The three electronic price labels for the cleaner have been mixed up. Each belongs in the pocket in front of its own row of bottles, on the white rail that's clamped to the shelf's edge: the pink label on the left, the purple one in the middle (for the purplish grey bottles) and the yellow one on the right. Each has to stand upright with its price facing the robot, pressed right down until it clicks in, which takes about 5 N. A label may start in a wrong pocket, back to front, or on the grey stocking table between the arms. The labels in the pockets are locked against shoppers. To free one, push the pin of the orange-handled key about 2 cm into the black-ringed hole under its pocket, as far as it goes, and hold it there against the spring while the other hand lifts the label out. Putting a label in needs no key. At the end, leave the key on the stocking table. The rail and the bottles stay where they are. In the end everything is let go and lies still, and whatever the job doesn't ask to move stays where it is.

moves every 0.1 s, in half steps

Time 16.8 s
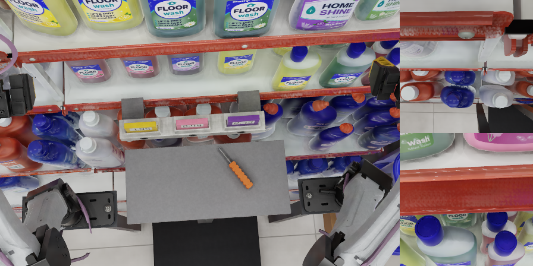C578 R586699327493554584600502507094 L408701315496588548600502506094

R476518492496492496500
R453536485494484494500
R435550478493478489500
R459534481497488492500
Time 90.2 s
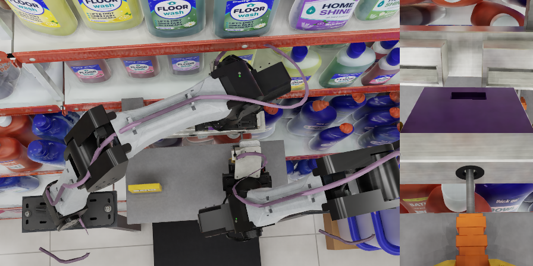C578 R520770295497567574600496507015 L506749310493600505600506506067

R501498480 L429474513507502486490
R504498476 L439482514507504486490
R504498470 L445488512507504486490
R504498464 L469490514507504486490
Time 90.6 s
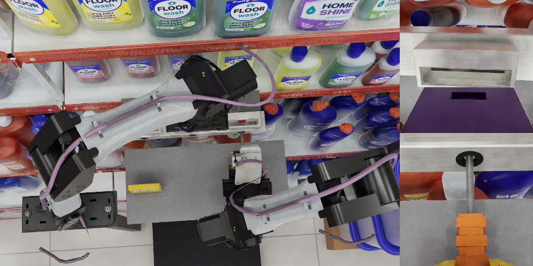C578 R520770292497566575600497507015 L493749310493600504600507507067

R504498464 L489494513507504486490
R506500470 L507494515507504486490
R509504479500504494490 L513494513507504486490
R511504483498504494490 L513492515507502486490
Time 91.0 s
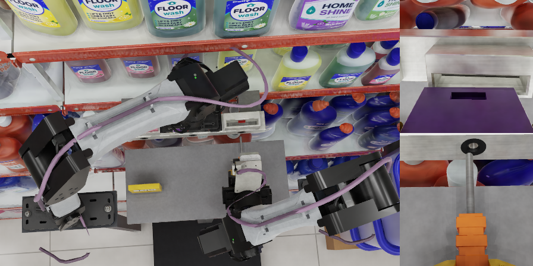C578 R519769289496565576600498507015 L491751310494600504600506505067

R509506483498502494490 L513492515507500486490
R509488481498500494490 L513490513507500488490
R509470479496498494490 L513490513507500488490
R514474475496486498490 L511490513505500490490
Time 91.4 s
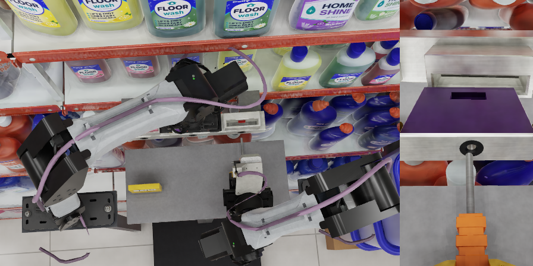C578 R520767288495565576600498508015 L491751310495600505600505505067

R518482473496476502490 L511490513505500490490
R524506476496472502490 L511490513505500490490
R517524481498474500490 L511490513505500490490
R505536484498482502490 L507490509505500492490
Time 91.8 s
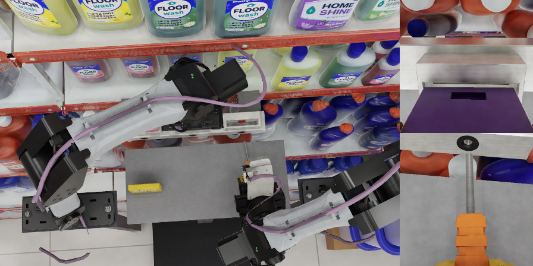C578 R524767286485565575598499520015 L492751312498600507600502506067

R493536484498490502490 L502490502
R491532485496494502490 L500492498
R493526487 L500496498
R499526490
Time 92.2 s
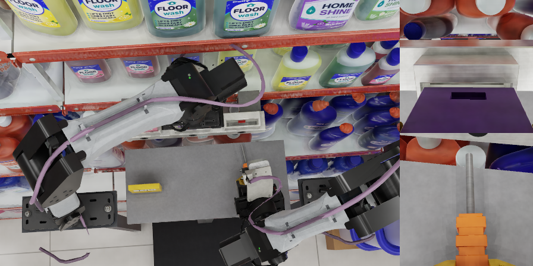C578 R523770285482566573597502523015 L493750312500600508600500506067

R501528490
R503530492
R503532492
R503530492
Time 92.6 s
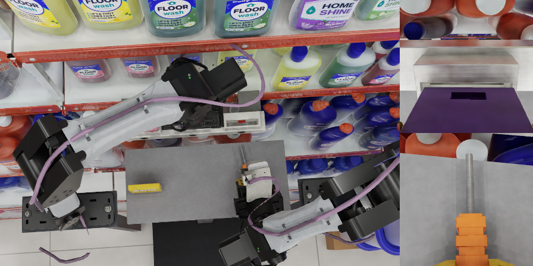C578 R522773285482566573597502523015 L493750312500600508600500506067

R503524492
R503518492
R503514492
R505514492
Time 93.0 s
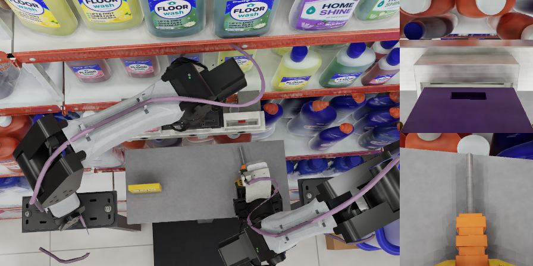C578 R522774285482566573597502523015 L493750312500600508600500506067

R504510494
R504506494
R504504496
R504504496
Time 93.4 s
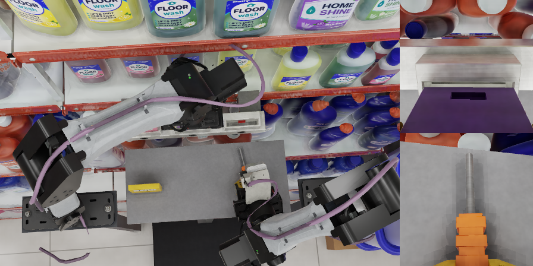C578 R522775284481565573597501524015 L492750312499600508600500506067

R504504498
R504504498
hold
hold
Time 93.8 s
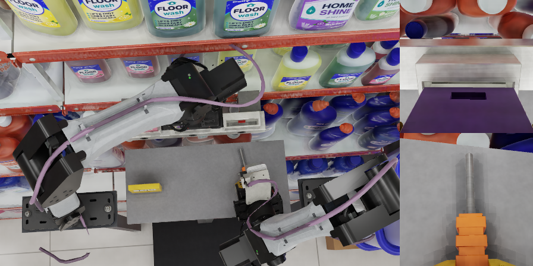C578 R523775284482566573597500524015 L492750312499600508600500506067

hold
hold
hold
R500500502502500500526 L500500500
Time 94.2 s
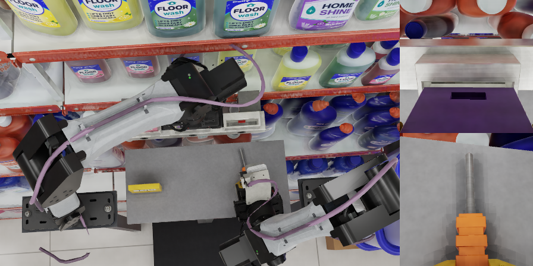C578 R523775284482566573597500524018 L492750312500600508600500506067

R500500502502500500526 L500502498
R500498502502500502519 L500504498
L498506498
L498508498
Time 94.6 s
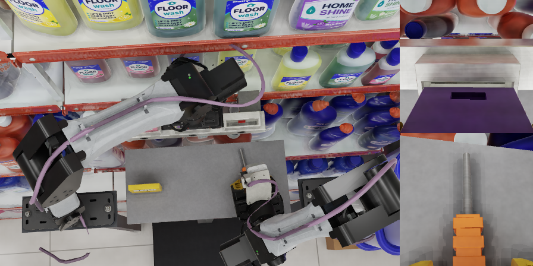C578 R523776284482566573597499524040 L492750312500600508600500506067

R498496500 L498512498
R496476496 L498514498
R496460494 L498516500
R497450492 L498516500
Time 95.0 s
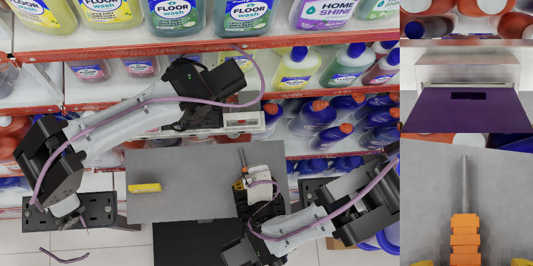C578 R523774283482566573597499524040 L492750312500600508600500506067

R494456494 L498514500
R498460496 L498516498
R500464498 L498516498
R498464496 L498516498
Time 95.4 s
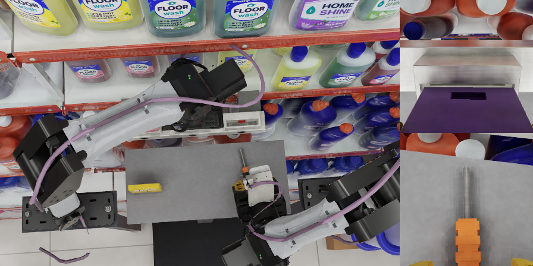C578 R523769283482566573597500524040 L492751312500600508600500506067

R494464494 L498516498
R496466494 L498516498
R496468496 L496516498
R498468496 L496514498
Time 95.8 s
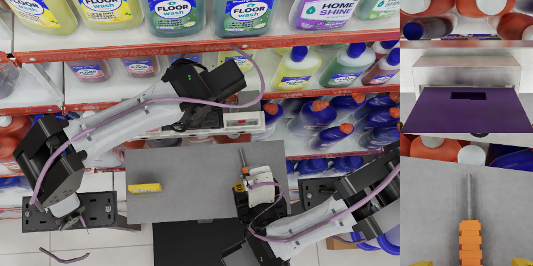C578 R523766282482565574597500524040 L492751312500600508600500506067

R498472496 L498514498
R496478496 L498510500
R496484496 L500506500
R494486498 L500504500
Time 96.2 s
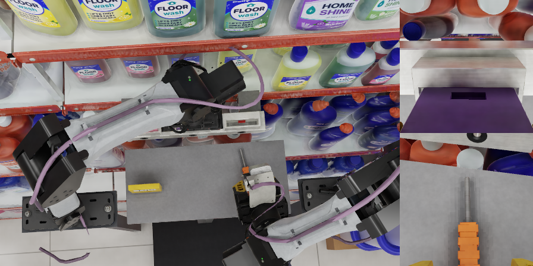C578 R524764282482565574597499524040 L492753312500600508600500506067

R494486496
R494486496
R494490498
R498494498
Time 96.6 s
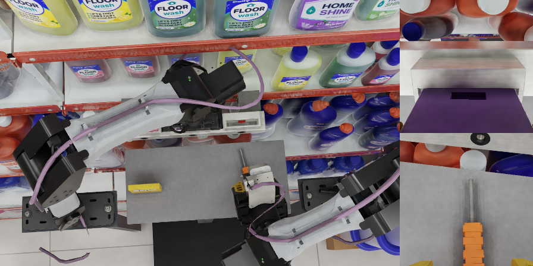C578 R523763281482565573597500524040 L492753312500600508600500506067

hold
hold
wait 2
L500508500
L500512500
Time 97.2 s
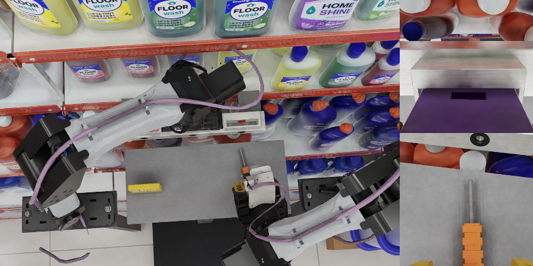C578 R523763281482565574597500524040 L492753312500600508600500506067

L500520500
L500524500498500502490
L500524498
L498520500
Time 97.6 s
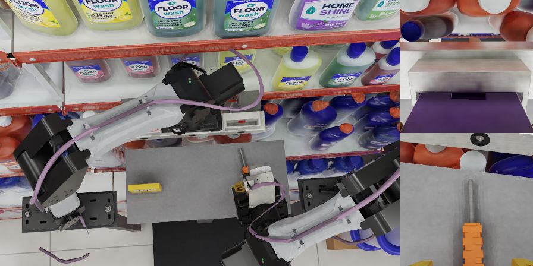C578 R523763281482565573597500524040 L492755312500600508600500505067

L498524498
L496528498
L496530498496500504490
L496530498
